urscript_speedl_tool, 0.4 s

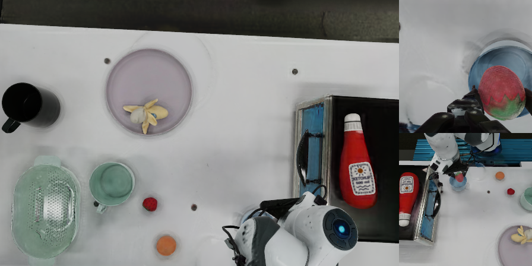R 207 947 -226, -13 97 -22, 99 14 6, 46. Camera 1054, 4 100 5, 100 -4 0

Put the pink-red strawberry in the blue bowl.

speedl(in_tool([0.022, 0.024, 0.129, 0.00, 0.00, 0.00]), a=5)
rq_move(238)
